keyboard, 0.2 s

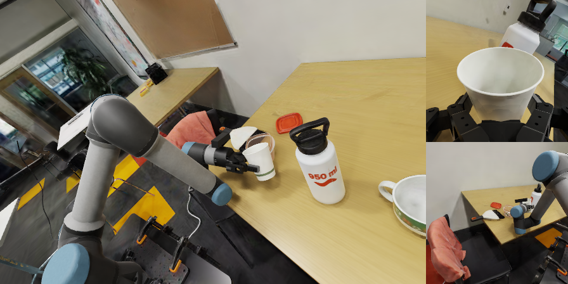R -109 507 473, 86 26 -43, -29 -45 -84, 74. Camera 628, -32 56 76, 87 50 0

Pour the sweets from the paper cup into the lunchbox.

> a1 f14 s20 i12 e6 l2 x1
